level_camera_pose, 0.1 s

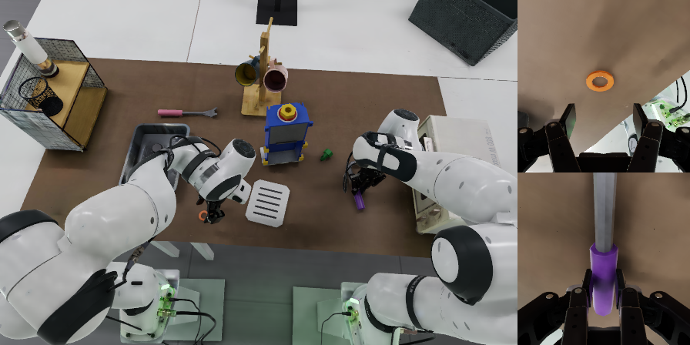R 368 1018 392, -15 94 -29, 96 21 18, 26. L -175 990 303, -42 88 -22, 42 -3 -91, 66. Camera 1045, 1 91 41, 100 -1 0
R592755348485594471596521518026 L456748326458588478542497409066

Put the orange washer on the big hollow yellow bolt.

R592755348485594470596521518000 L454751325458588479545500411066
